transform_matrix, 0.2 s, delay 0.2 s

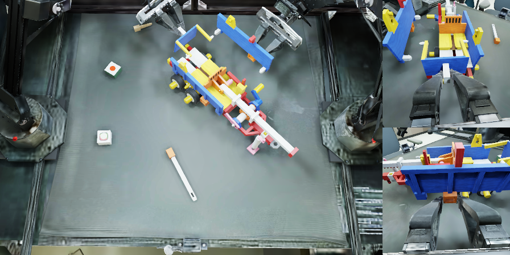R 205 -177 108, -66 70 -27, 73 69 -2, 24. L 263 40 128, -65 -63 -42, -70 71 1, 11. Camera -362 5 993, 35 0 -93, 1 -100 0
right matrix: -0.174 0.727 -0.664 0.205 0.212 0.686 0.696 -0.177 0.962 -0.020 -0.274 0.108; gripper: 0.024
left matrix: -0.290 -0.701 -0.651 0.263 -0.304 0.713 -0.632 0.040 0.908 0.014 -0.420 0.128; gripper: 0.011

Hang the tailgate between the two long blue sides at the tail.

right matrix: -0.173 0.728 -0.663 0.205 0.213 0.685 0.697 -0.177 0.962 -0.021 -0.274 0.107; gripper: 0.000
left matrix: -0.291 -0.694 -0.658 0.248 -0.284 0.720 -0.634 0.028 0.914 0.003 -0.407 0.133; gripper: 0.000
